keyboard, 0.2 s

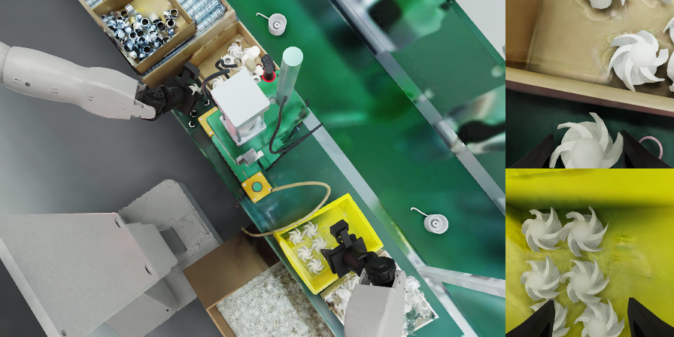R 214 1044 -106, -38 90 22, 84 24 48, 53. L -184 1091 358, 40 81 43, 76 -3 -65, 49. Camera 1117, -1 99 11, 100 1 0

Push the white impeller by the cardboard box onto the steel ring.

R> x1 L> a3 f5 s3 x43
